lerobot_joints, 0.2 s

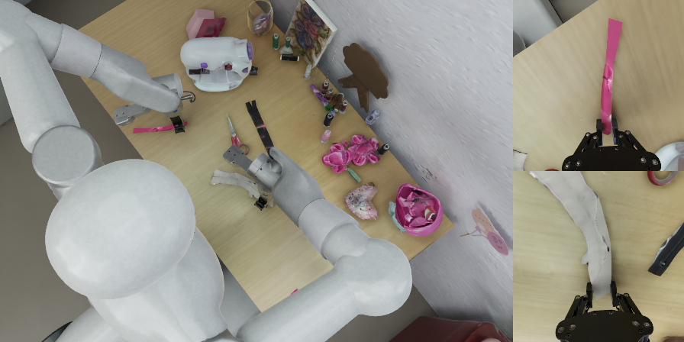R joints 87 6 -124 -93 65 56 16, 298 12 22, -1 -3 -100, 98 19 -2, 26. L joints -85 76 129 -116 82 -47 -25, 241 332 22, 2 0 -100, 44 90 1, 13. Camera 124 -151 1326, 15 18 -97, 78 -63 0
{"right_j1.pos": 86.7, "right_j2.pos": 5.6, "right_j3.pos": -123.7, "right_j4.pos": -92.9, "right_j5.pos": 65.5, "right_j6.pos": 55.5, "right_j7.pos": 16.4, "right_grip.pos": 37, "left_j1.pos": -85.4, "left_j2.pos": 76.4, "left_j3.pos": 128.8, "left_j4.pos": -116.2, "left_j5.pos": 82.3, "left_j6.pos": -47.1, "left_j7.pos": -24.5, "left_grip.pos": 19}

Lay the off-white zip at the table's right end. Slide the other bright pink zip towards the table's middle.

{"right_j1.pos": 86.7, "right_j2.pos": 5.6, "right_j3.pos": -123.7, "right_j4.pos": -92.9, "right_j5.pos": 65.5, "right_j6.pos": 55.5, "right_j7.pos": 16.4, "right_grip.pos": 30, "left_j1.pos": -85.1, "left_j2.pos": 73.1, "left_j3.pos": 129.3, "left_j4.pos": -117.1, "left_j5.pos": 87.7, "left_j6.pos": -48.0, "left_j7.pos": -21.6, "left_grip.pos": 12}
